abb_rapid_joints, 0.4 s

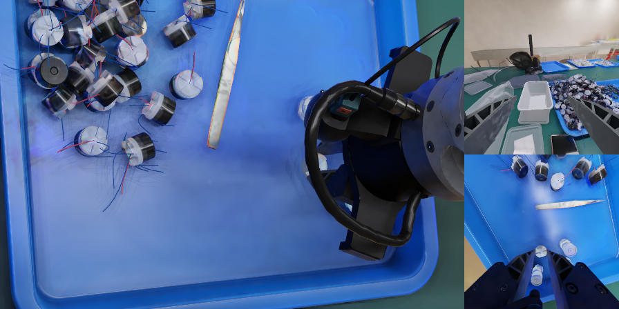R joints 12 -41 -64 -126 80 40 -15, 211 -195 37, -1 1 -100, 94 -34 -1, 18. L joints 137 -66 -92 -135 -19 11 9, 360 208 197, 96 -10 -26, -11 -99 -2, 83. Camera 157 207 726, 8 -43 -90, -3 -90 43
T_ROB_R: MoveAbsJ [12.0,-41.1,-63.9,-126.5,80.2,40.3,-14.8], vmax, fine, tool0;
T_ROB_R: g_MoveTo 17.9;
T_ROB_L: MoveAbsJ [136.9,-65.5,-91.9,-134.7,-19.1,11.0,9.3], vmax, fine, tool0;
T_ROB_L: g_MoveTo 82.6;

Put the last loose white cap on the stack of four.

T_ROB_R: MoveAbsJ [26.2,-37.3,-73.6,-124.7,71.3,38.4,-0.2], vmax, fine, tool0;
T_ROB_R: g_MoveTo 8.1;
